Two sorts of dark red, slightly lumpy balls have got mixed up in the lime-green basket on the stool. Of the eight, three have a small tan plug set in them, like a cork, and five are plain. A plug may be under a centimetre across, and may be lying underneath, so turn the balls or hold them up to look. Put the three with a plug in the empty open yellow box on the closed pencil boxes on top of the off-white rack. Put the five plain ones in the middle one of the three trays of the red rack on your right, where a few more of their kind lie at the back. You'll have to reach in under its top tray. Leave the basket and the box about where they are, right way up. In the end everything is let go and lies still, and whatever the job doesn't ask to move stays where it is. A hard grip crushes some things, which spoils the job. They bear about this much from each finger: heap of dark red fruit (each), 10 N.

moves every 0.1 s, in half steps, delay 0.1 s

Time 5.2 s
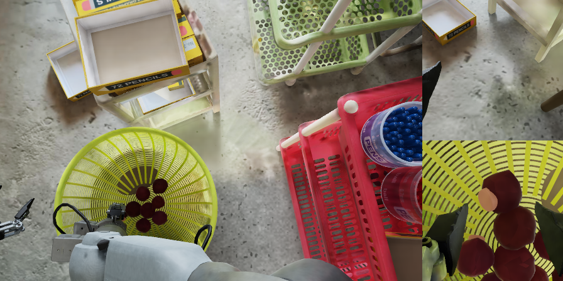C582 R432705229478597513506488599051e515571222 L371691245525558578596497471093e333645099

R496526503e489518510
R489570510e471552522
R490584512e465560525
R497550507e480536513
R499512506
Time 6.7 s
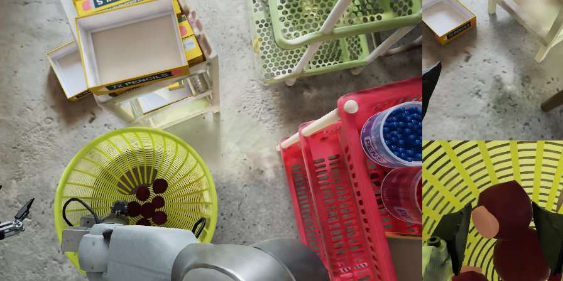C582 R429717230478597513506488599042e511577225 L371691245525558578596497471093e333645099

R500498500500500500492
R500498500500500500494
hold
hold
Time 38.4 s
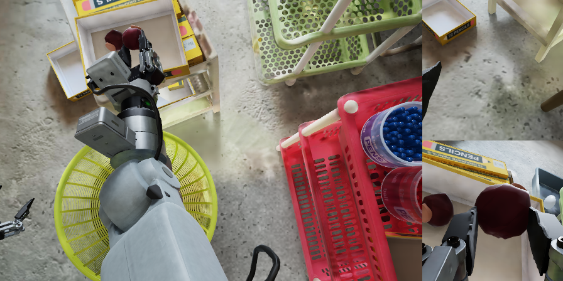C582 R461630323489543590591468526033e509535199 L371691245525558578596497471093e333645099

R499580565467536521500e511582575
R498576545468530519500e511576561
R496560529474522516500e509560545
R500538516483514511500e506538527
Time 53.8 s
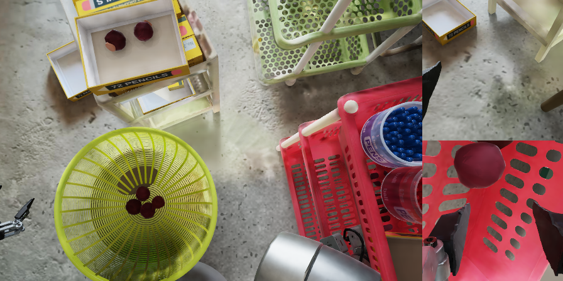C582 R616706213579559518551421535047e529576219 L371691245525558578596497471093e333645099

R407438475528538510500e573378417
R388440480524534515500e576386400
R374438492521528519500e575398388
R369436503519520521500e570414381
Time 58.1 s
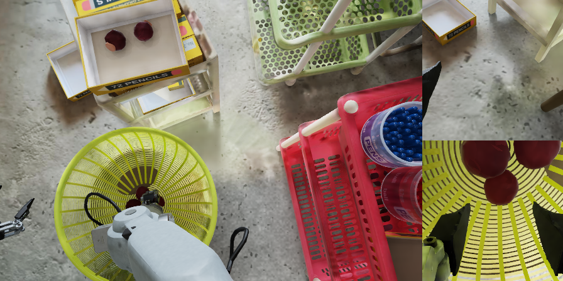C582 R457705236491599510476488596047e515553214 L371691245525558578596497471093e333645099

hold
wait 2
R497528505e492522515
R496578511e477562540
R497596507e474574544
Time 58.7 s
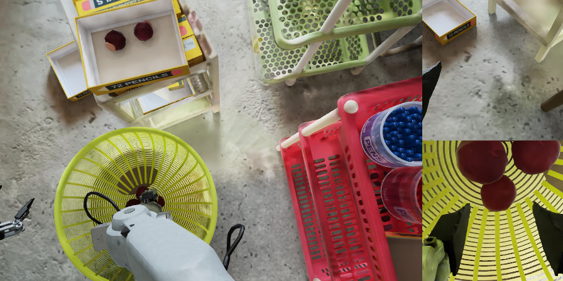C582 R456711238490599511476487596047e514556216 L371691245525558578596497471093e333645099

R500556502e485544524
R498516502
R499510504e499510504
R498508502
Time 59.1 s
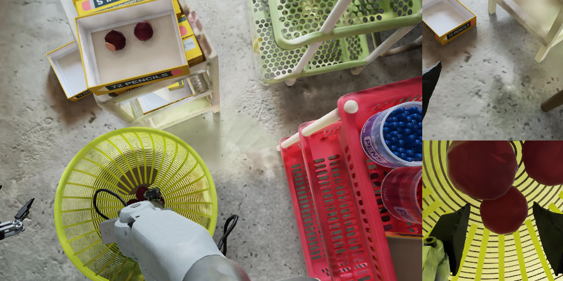C582 R456717238491599510476488596048e511563220 L371691245525558578596497471093e333645099

R500506502
R500506502
R500506500
R500506500
R500506500
R500506500
R500506500
R500506500
R500506500
R500506500
R500506500500500500495
R500504500500500500495
R500504502500500500495e519516503
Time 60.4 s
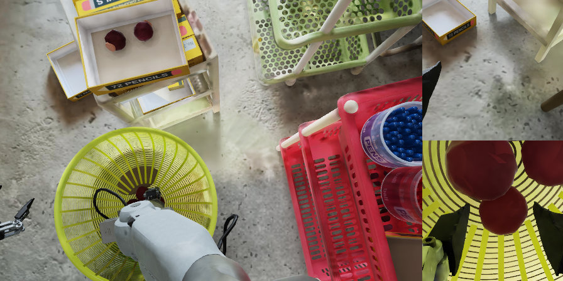C582 R456717237491599510476488596046e512563220 L371691245525558578596497471093e333645099

R500504502500500500492e519516503
R499504504500500502492
R499504506500500502492
R499504508502500502492
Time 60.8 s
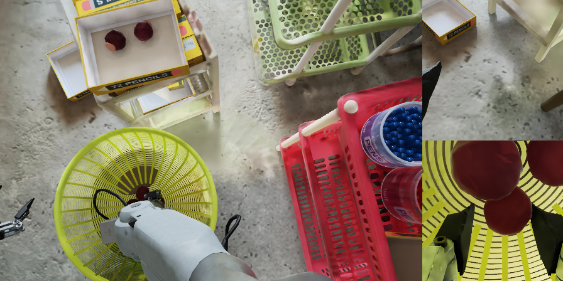C582 R456717237491599509476489597039e514565220 L371691245525558578596497471093e333645099

R499504508502500500492
R497504510502500500493
R497504510504500499495
R498504512
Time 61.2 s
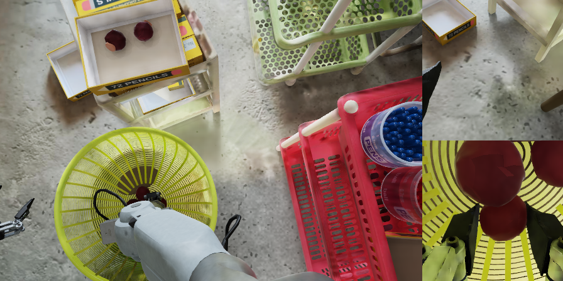C582 R456717236491599508476490597032e514565220 L371691245525558578596497471093e333645099

R498502512
R498502514
R498502512
R498502512
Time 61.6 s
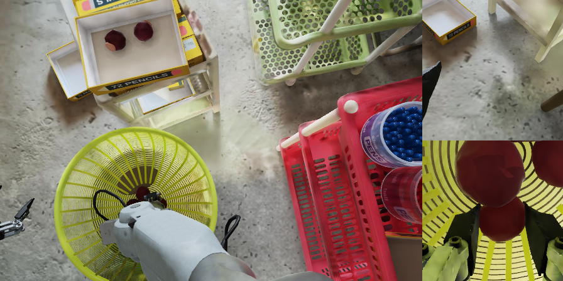C582 R456717236491599509476490597031e513565220 L371691245525558578596497471093e333645099

R498502512
R498500512502500502506
R498500512502500502506
R500500512
R499502508e510508503
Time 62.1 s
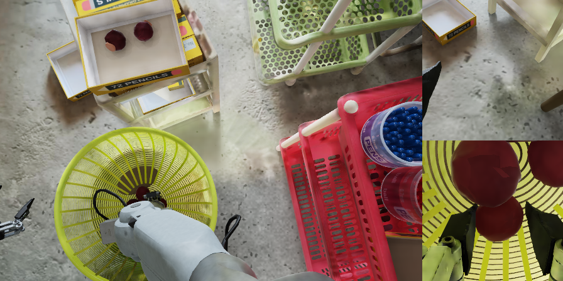C582 R456717237491599509476489597037e514565220 L371691245525558578596497471093e333645099

R499502508e510508503
R499502506
R501502506
R501502506
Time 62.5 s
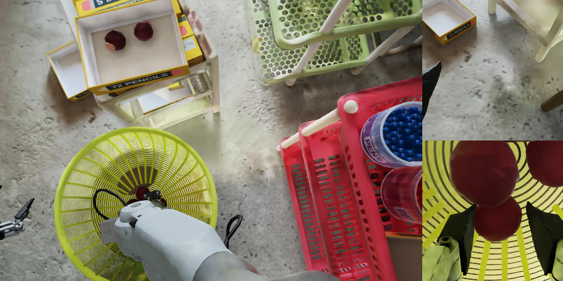C582 R456717237491599509476489597037e515565220 L371691245525558578596497471093e333645099

R499502506
R499502506
R501502506
R501502506
R499502506
R499502506
R501502506
R501500506502500500495
R499500506502500500495
R499500506502500500492
R501500504500498500493
R500500502500498500495
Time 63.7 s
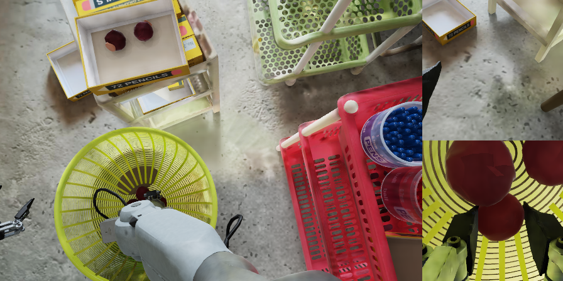C582 R456717238491599510476488596030e515565220 L371691245525558578596497471093e333645099

hold
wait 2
R501494508502504500500e502496498
R501472532504512501500e505480491
R500440569509522505500e509460478
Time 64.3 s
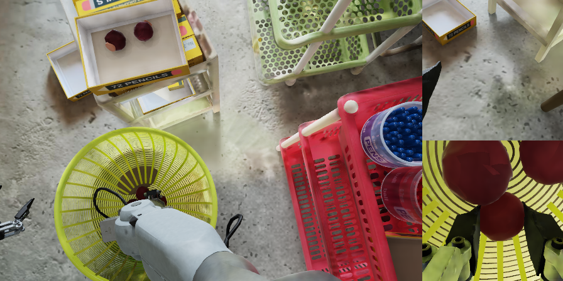C582 R456716239491599510480488597029e515563219 L371691245525558578596497471093e333645099

R497406604515534508500e515440465
R496378624520542511500e518428455
R493350632521544517500e520420445
R491324635522546523500e522414432
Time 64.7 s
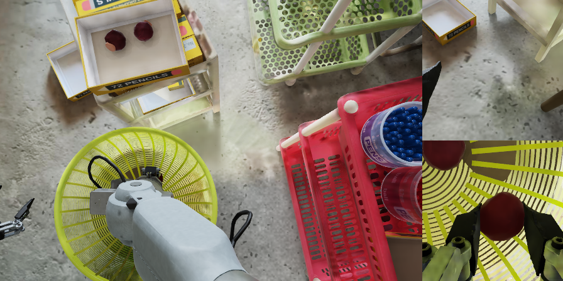C582 R456694261488596523509478597029e518551211 L371691245525558578596497471093e333645099

R488304627522548527500e521416424
R484292613522546529500e521422420
R481288594521542531500e520430416
R478292574519536534500e520438418
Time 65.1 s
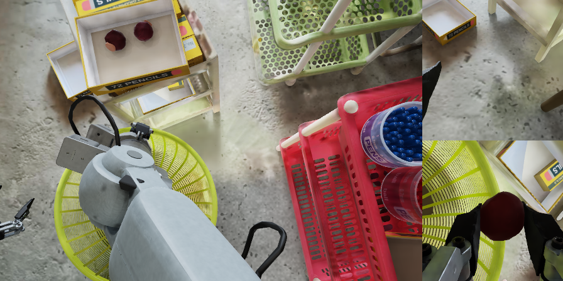C582 R453654283479589541546472584029e522536197 L371691245525558578596497471093e333645099

R480306555517530532500e519450422
R483334539514522528500e517462433
R487372524511516523500e513472448
R494420511508508513500e508484469
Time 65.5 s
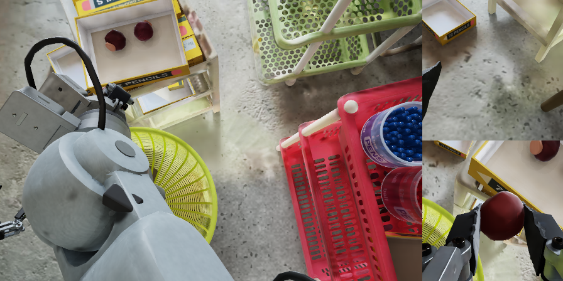C582 R449621292470580553565477572029e525528184 L371691245525558578596497471093e333645099

R497466505505502503500e504494485
R498490500
hold
hold
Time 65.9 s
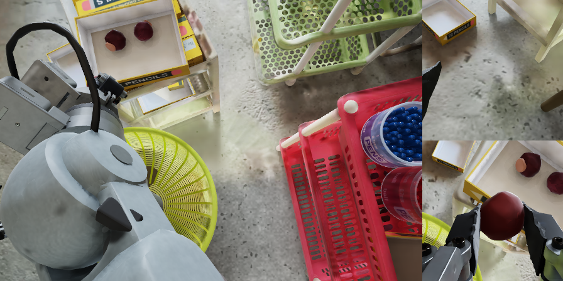C582 R449617292470578554566476571029e525528184 L371691245525558578596497471093e333645099

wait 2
R502508516497506505500e498508514
R508538555486524514500e487528552
R519584600473542524500e472556597
R528620623468552529500e463582621
R536638620468554527500e463598619
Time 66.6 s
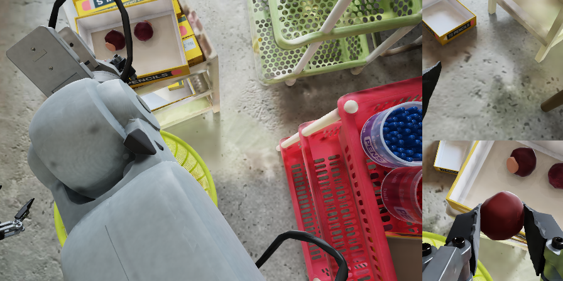C582 R451631308470582549585499553029e521536196 L371691245525558578596497471093e333645099

R530630595471544520500e466596598
R519590560482528513500e475568564
R509536531495512505500e490530526
R503506510
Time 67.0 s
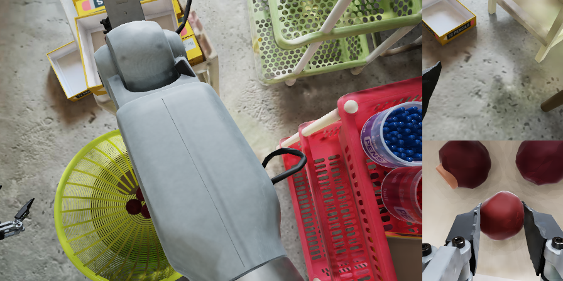C582 R455650321471585543593515533029e516549211 L371691245525558578596497471093e333645099

hold
hold
hold
R500502500500500500523
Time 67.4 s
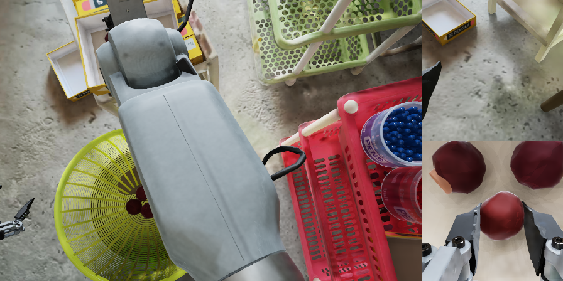C582 R456650321471585544593515533029e517550211 L371691245525558578596497471093e333645099

R500500500500500500523
R500500500500500500518e519514505
R500500500500500500506e519514505
R498504498
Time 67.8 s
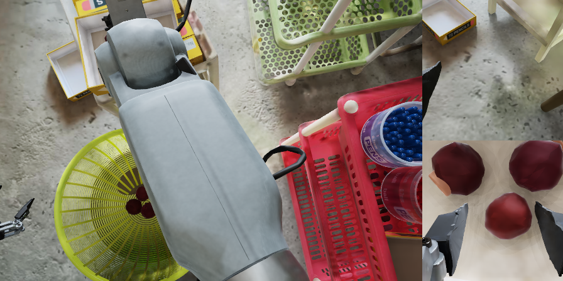C582 R456649321471585544593515533052e518551211 L371691245525558578596497471093e333645099

hold
hold
hold
hold
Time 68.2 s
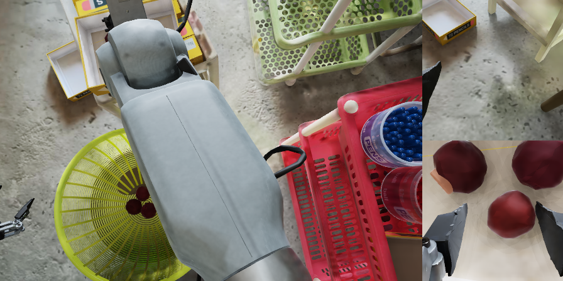C582 R455650321471585543593515533052e518551212 L371691245525558578596497471093e333645099

hold
hold
hold
R503488492500498500500e507490491
R510458468503490504500e524466468
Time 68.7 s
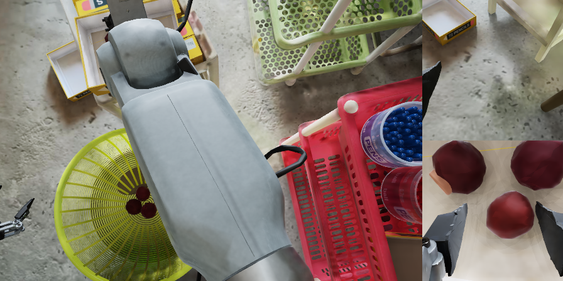C582 R456650320471585543593515533052e520549209 L371691245525558578596497471093e333645099

R515420435505478507500e543434433
R523400398505472507500e561418402
R520400362503468510500e568418381
R512412335500466512500e570428371
